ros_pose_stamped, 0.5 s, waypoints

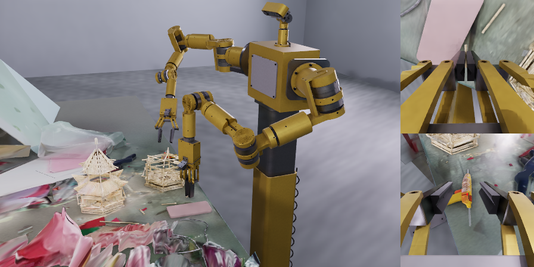R 405 -296 89, 30 60 -74, 90 -44 0, 47. L 444 197 47, 0 -1 -100, 43 -90 0, 3. Camera 937 1679 869, -32 -88 -34, -94 34 0
right_pose: {position: {x: 0.4049, y: -0.2958, z: 0.0893}, orientation: {x: -0.791, y: -0.496, z: -0.305, w: 0.189}}
right_gripper: {position: 0.0466}
left_pose: {position: {x: 0.4444, y: 0.1970, z: 0.0475}, orientation: {x: 0.975, y: 0.222, z: -0.001, w: 0.003}}
left_gripper: {position: 0.0029}

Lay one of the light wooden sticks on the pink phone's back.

right_gripper: {position: 0.0475}
left_pose: {position: {x: 0.4242, y: 0.2553, z: 0.0340}, orientation: {x: 0.989, y: 0.145, z: 0.001, w: -0.002}}
left_gripper: {position: 0.0000}
